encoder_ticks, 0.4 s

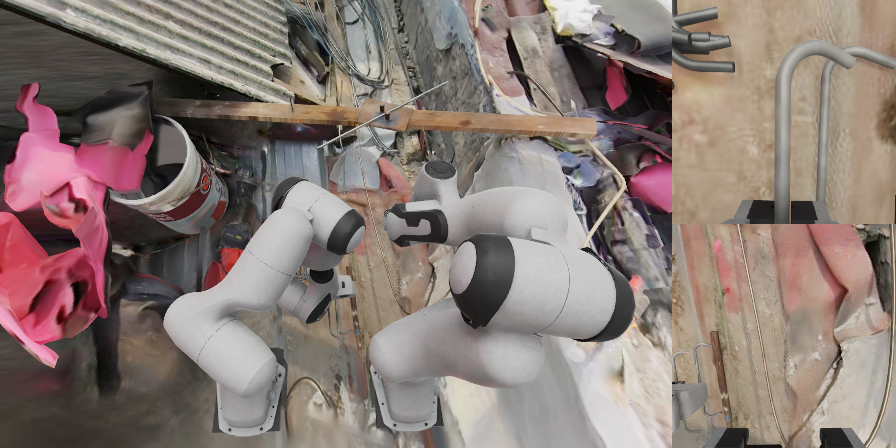R joints 23 -20 -37 -165 -22 147 52, 339 -262 278, 0 0 -100, 0 -100 0, 34. L joints -38 62 -1 -142 -5 210 6, 271 -3 -58, 9 -5 -99, 7 -100 5, 7. Camera -192 -11 1216, 51 -2 -86, -3 -100 1
2311,1823,1632,167,1800,3723,2637,34,1614,2755,2034,431,1995,4437,2119,7

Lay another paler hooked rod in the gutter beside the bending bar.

2311,1822,1632,167,1800,3723,2637,36,1598,2807,2042,473,1984,4461,2122,0
